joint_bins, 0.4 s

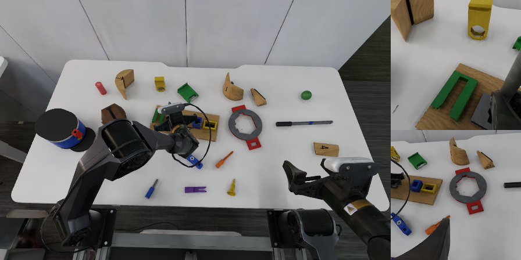R joints 2 9 -31 5 61 0, 125 -282 294, 79 14 -59, 9 -99 -12, 99. L joints -53 131 -66 -91 -57 36, 397 86 79, 81 31 -50, 34 -94 -3, 12. Camera -12 3 765, 44 -2 -90, 0 -100 2

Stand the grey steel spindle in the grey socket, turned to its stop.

138 191 114 168 122 138 255 128 128 128 128 128 128 0
